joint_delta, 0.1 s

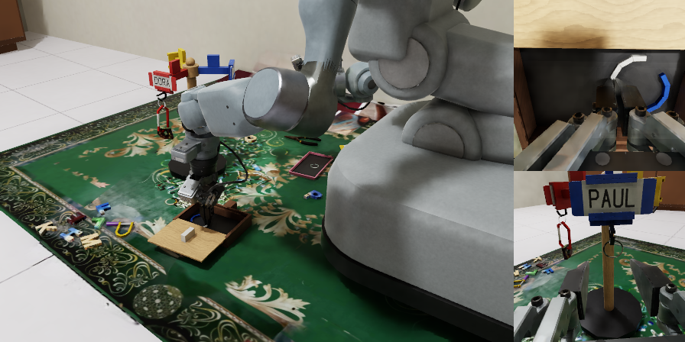R joints -61 44 -34 94 25 31 21, 397 -54 248, 82 57 -10, 57 -82 1, 40. L joints 63 -60 -4 -84 -128 -27 -67, 314 260 15, 0 0 -100, 99 13 0, 4. Camera -365 993 696, 51 -71 -48, -81 -58 -1

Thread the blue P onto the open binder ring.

R498470484508500482468512 L500500500500500500500496
